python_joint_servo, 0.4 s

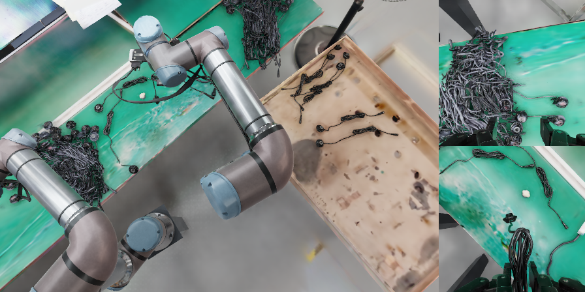R joints 87 -98 104 -97 -90 122, 435 -118 435, 0 -1 -100, 83 -56 0, 24. L joints 110 -90 102 -101 -89 20, 408 519 396, -1 0 -100, 0 100 0, 56. Camera -97 -16 1508, 19 -12 -97, -53 -85 0
right.servo_j([1.521, -1.718, 1.822, -1.685, -1.570, 2.130])
right.gripper.move(0.024)
left.servo_j([1.914, -1.571, 1.782, -1.768, -1.561, 0.351])
left.gripper.move(0.056)

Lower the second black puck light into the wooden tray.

right.servo_j([1.048, -1.931, 1.981, -1.625, -1.559, 1.585])
right.gripper.move(0.000)
